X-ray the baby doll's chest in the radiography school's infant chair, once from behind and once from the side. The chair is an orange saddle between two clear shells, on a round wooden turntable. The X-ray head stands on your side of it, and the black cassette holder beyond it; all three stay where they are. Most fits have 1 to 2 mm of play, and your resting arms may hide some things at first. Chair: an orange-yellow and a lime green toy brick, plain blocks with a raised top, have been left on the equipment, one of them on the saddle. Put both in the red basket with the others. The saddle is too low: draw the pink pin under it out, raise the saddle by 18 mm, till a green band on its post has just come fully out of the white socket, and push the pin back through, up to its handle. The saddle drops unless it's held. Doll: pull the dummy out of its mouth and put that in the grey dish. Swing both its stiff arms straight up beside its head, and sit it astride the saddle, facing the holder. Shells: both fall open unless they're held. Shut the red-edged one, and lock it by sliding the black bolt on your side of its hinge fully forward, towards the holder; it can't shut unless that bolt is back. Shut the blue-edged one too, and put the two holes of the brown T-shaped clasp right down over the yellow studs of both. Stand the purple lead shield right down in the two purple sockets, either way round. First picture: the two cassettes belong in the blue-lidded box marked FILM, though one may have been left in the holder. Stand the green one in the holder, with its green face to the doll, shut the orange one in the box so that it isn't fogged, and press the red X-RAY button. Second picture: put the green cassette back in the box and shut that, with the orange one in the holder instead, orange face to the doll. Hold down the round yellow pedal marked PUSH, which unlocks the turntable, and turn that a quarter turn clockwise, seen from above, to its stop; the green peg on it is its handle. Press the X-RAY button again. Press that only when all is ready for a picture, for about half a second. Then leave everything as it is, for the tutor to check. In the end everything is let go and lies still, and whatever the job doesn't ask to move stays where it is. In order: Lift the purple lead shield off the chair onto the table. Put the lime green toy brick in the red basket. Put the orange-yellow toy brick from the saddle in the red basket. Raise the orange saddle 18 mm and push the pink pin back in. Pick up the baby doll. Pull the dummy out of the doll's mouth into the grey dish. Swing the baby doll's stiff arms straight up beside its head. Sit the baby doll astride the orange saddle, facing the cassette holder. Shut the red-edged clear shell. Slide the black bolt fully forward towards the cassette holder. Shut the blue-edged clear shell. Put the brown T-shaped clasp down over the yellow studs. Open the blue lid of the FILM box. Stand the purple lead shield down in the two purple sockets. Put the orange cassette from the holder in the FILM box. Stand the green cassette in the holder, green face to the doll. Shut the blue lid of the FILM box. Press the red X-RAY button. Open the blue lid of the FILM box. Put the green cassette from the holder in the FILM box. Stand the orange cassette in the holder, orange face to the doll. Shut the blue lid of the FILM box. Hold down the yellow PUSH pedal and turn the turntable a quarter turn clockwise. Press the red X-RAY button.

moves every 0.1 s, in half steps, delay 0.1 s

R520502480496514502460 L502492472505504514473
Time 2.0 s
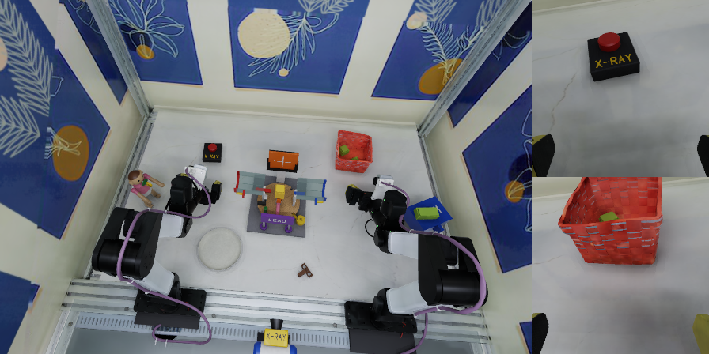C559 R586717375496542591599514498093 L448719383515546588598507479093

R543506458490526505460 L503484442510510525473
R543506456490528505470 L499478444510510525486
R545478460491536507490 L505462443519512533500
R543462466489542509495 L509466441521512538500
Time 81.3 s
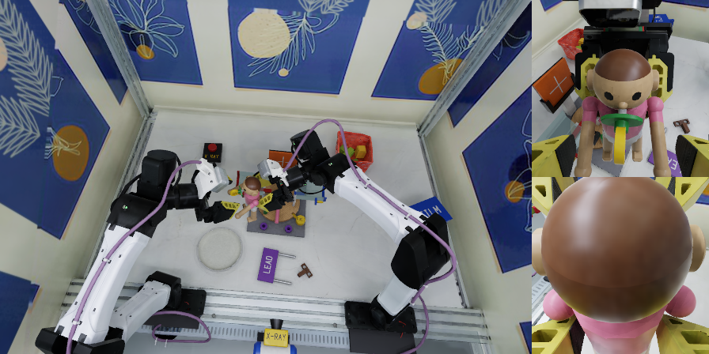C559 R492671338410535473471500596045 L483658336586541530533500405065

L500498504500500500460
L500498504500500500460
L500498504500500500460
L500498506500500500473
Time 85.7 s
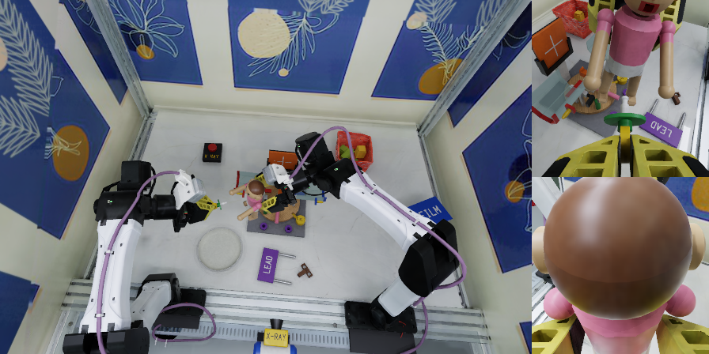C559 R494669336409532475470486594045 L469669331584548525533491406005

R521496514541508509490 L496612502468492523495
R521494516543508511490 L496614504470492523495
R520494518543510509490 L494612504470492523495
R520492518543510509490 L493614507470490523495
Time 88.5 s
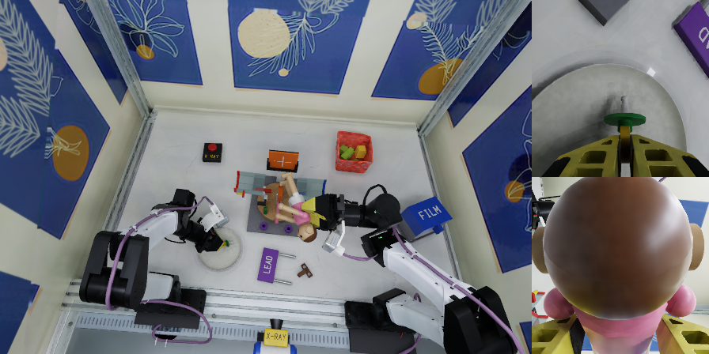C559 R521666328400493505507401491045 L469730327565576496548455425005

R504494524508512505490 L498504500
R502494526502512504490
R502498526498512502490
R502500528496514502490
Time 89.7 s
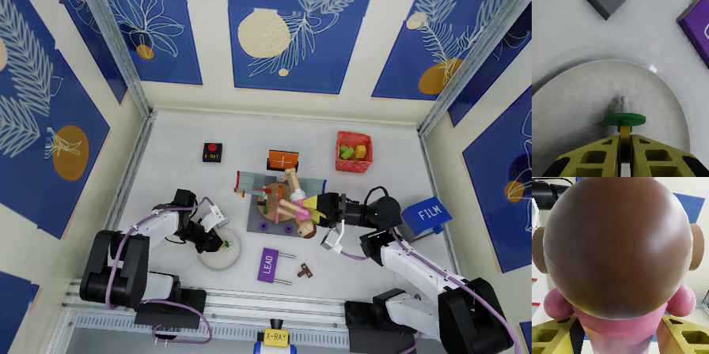C559 R522666331401490510509401485045 L468731327564576496549455425005

hold
L500498498500500500517
L500498498500500500517
L500498498500500500513
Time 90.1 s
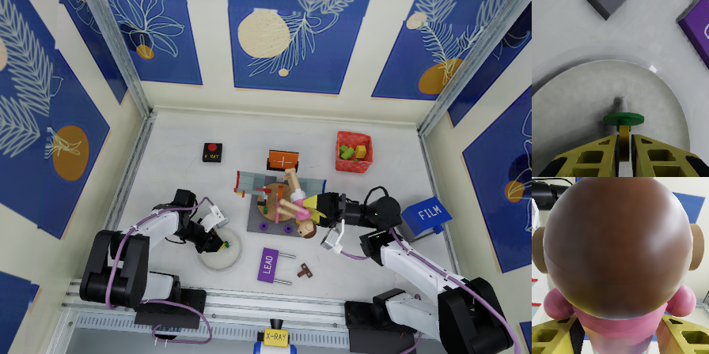C559 R522666331401490510509401486045 L468731327564576496549455425014

hold
hold
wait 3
L499478488494500500500
L496458476488500501500
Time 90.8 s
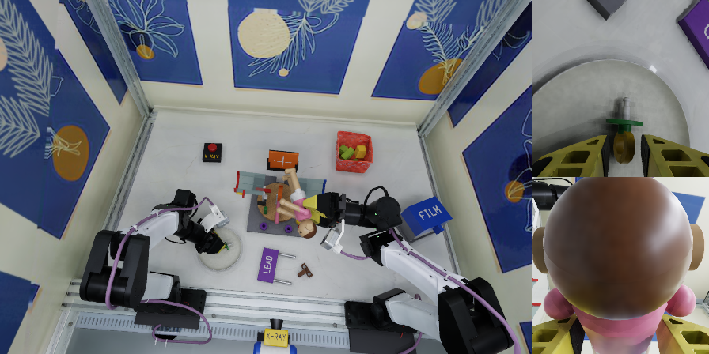C559 R522666331401490510509401486045 L468731327564577496549455425021

L499438492496500500500
L505424516506500500500
L518416525507488491500
L530414522503478484500
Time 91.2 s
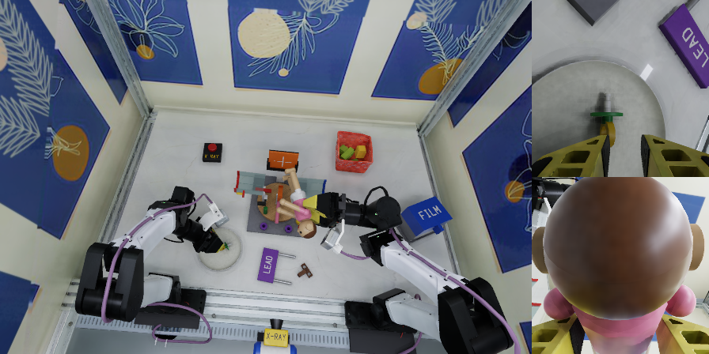C559 R522666331401490510509401486045 L468725325564577495549454426021

L542410523494468474500
L555402532491464465500
L561394539487464459500
L564386545488466453500
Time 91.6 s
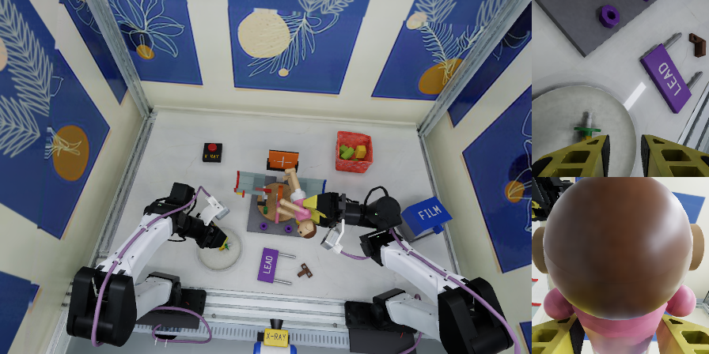C559 R522666331401490510509401486045 L472715327569572502554450433021

L566378549490468451524
L566374547490472447524
L568368545487478445512
L566364543487482445500
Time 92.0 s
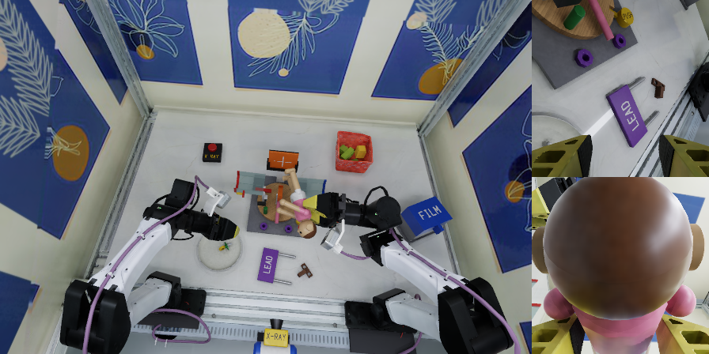C559 R522666331401490509509401486045 L481703330581558509554432451044

L566360541487490443500
L565356537485494443500
L565352533485500445500
L565352531484506447500
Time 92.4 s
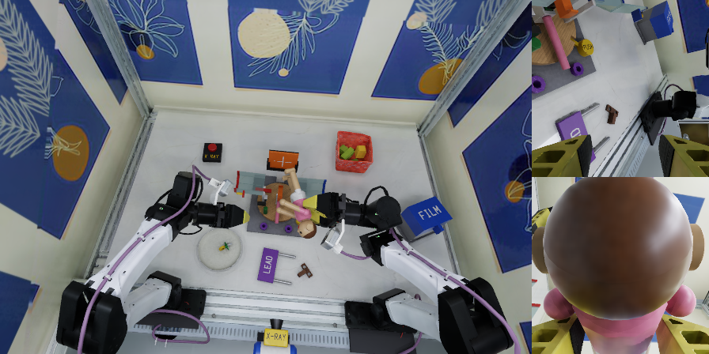C559 R522666331401490509509401486045 L488692333590542510543417465044

L563360529482512449500
L558370527478518452500
L558378525478522458500
L556380525481528459500
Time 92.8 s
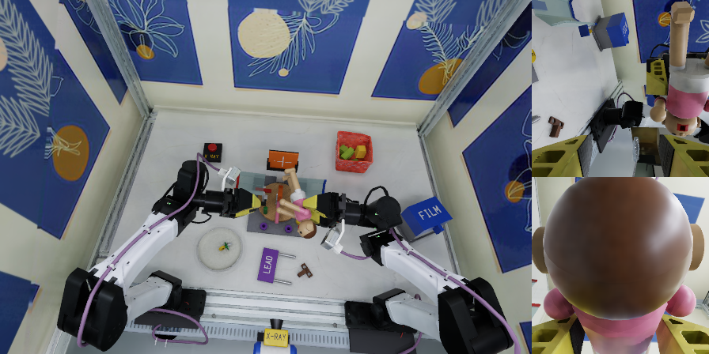C559 R522666331401490509509401486045 L498677337598522501521404483044

L542398519493522468500
L523422510504514478500
L510438503513508485500
L506448503515506487500
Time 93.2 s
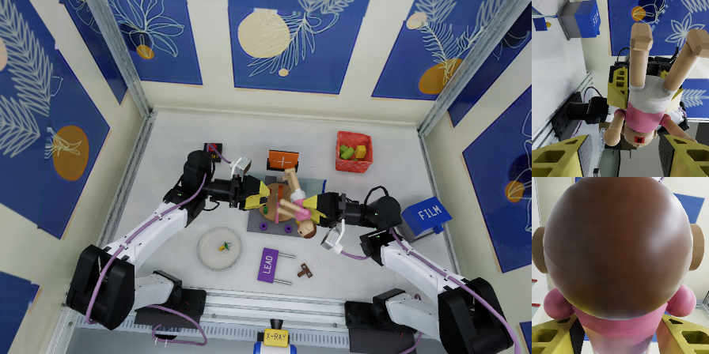C559 R522666331401490509509401486045 L504670339599510492510401494044

L506452505517504489500
L507456507519504490500
L505464508517502493500
L502480506512502495500
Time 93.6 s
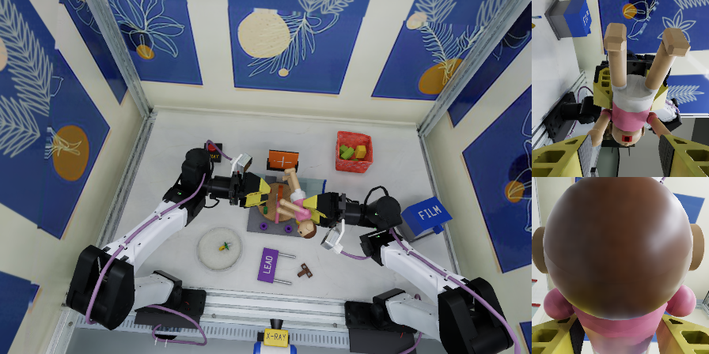C559 R522666331401490509509401486045 L504665339599507491506401491044

L502496504506500498500
L502504504
L500504502
L500504502
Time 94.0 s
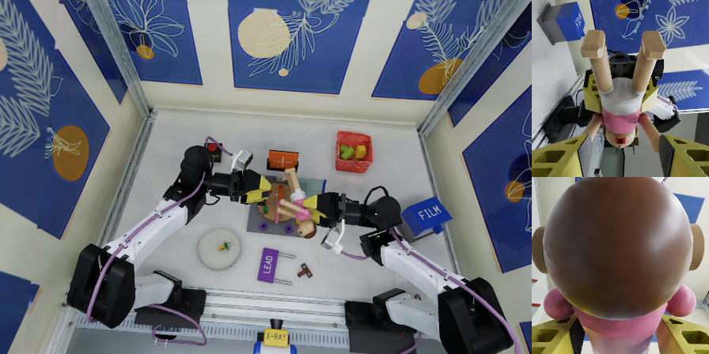C559 R522666331401490509509401486045 L505663339599505490504401486044

L500504500
L500504500
L500504500
L500504502
L500504502
L498504502
L500504500
L500504502
L500504500
L500504502
L500504500
L498504500
L500504500
L518502499502496498500
L536500497504494496500
L532500499504494496500
